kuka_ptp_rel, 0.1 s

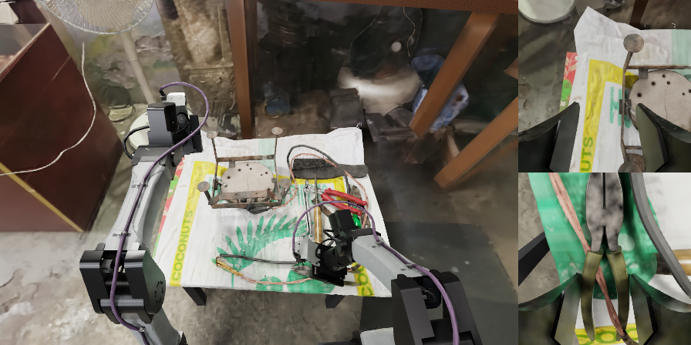R joints 5 84 39 -39 -21 -73, 218 -180 17, 6 36 -93, 98 -18 0, 51. L joints -2 104 101 -25 -2 -2, 527 219 287, 88 1 -47, 2 -100 1, 60. Camera -50 15 854, 62 -1 -78, -3 -100 -2

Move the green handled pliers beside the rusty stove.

R: PTP_REL {A1 0.29, A2 -0.83, A3 0.67, A4 -0.58, A5 -2.16, A6 0.71}
R: GRIP(8.8)
L: GRIP(59.9)
